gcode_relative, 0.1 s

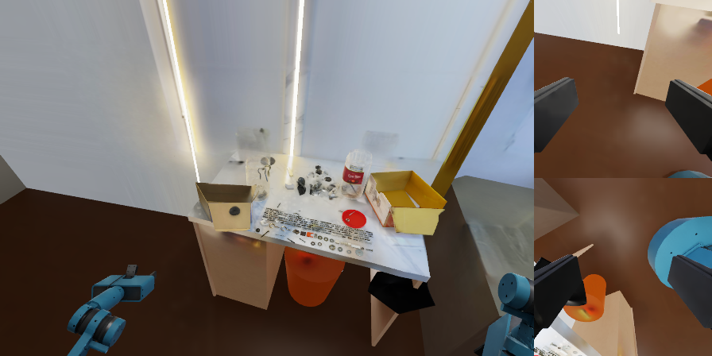R 238 -502 130, 0 0 -100, -73 68 0, 72. L 527 426 44, 74 2 -67, 0 -100 -3, 72. Base. Head 0 39. Camera 57 -2 857, 78 0 -63, 0 -100 0

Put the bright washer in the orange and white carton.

M100 (base) 4.8 -0.1 0.6
